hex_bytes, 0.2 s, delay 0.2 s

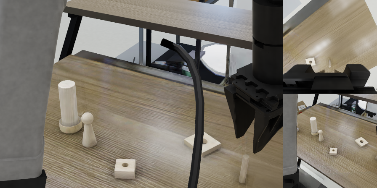R 148 318 423, 17 98 9, 43 0 -90, 34. Camera 402, 0 51 86, 100 0 0

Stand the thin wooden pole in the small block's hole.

8667FF81D7FE7EB8008AA
